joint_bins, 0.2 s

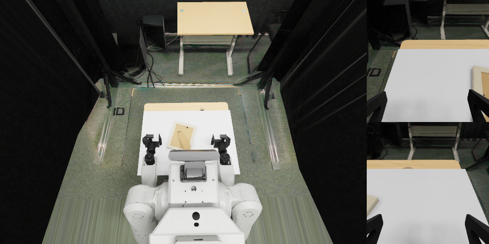R joints 31 -3 -2 126 -4 -27 -1, 443 -240 169, 92 -1 -38, -1 -100 0, 89. L joints -30 4 4 -125 4 26 1, 452 255 176, 93 0 -36, 0 -100 -1, 89. Camera 6 40 1399, 41 -1 -91, -1 -100 0

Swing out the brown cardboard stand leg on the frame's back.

128 128 128 128 128 128 128 252 128 133 127 127 127 132 134 252
